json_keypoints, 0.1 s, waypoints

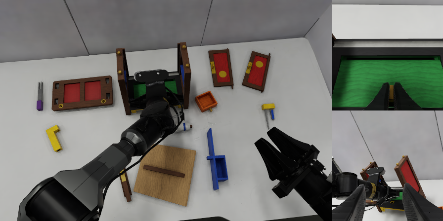R 262 -202 302, 84 55 1, 51 -76 -40, 40. L 482 3 91, 66 1 -75, 2 -100 1, 5. Camera 156 6 760, 37 -4 -93, -9 -100 1
{"right": {"points": [161.2, -267.9, 300.6, 246.3, -179.2, 314.2, 276.7, -224.8, 290.1]}, "left": {"points": [402.6, 2.3, 181.2, 482.0, -8.8, 91.1, 481.5, 15.8, 90.9]}}

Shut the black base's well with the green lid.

{"right": {"points": [161.5, -267.9, 299.6, 246.4, -179.2, 313.4, 276.7, -224.3, 289.7]}, "left": {"points": [406.2, 4.2, 178.1, 486.7, -2.9, 88.8, 486.0, 17.1, 88.9]}}
